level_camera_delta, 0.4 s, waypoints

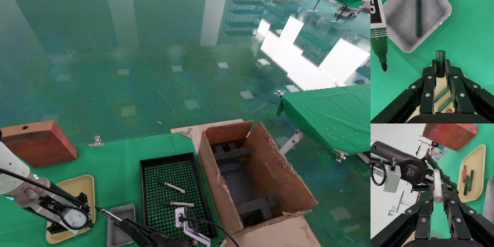R -132 570 92, -91 9 41, 23 92 31, 13. L -284 653 111, 18 98 -9, -47 1 -88, 14. Camera 778, 6 75 65, 100 -7 0

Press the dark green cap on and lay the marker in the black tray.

R525497488500500500487 L525460530501494503486
